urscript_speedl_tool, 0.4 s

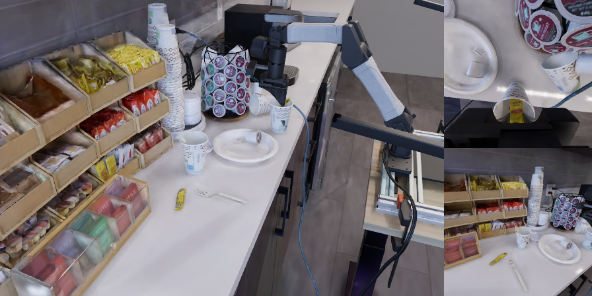R 222 564 1305, -7 100 2, 22 -1 98, 29. Camera 681, 0 50 86, 100 0 0

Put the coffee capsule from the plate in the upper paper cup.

speedl(in_tool([0.001, 0.002, -0.003, 0.00, 0.01, 0.00]), a=5)
rq_move(103)
